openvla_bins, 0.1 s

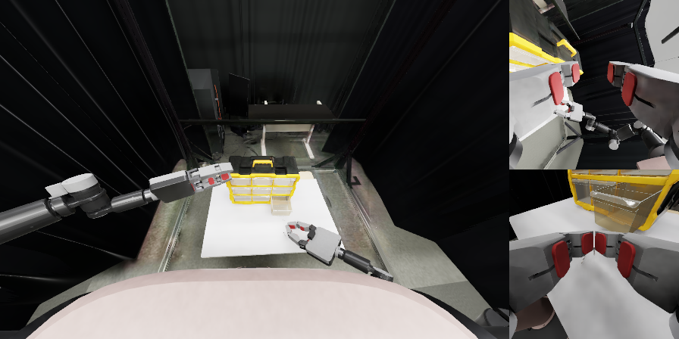R 188 329 826, -67 -13 73, 69 -48 54, 9. L -103 10 587, 89 -27 36, 21 -45 -87, 61. Base. Camera 890, 0 -66 -75

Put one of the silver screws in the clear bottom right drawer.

129 130 131 127 131 129 22 128 128 128 128 128 128 145 128 128 128
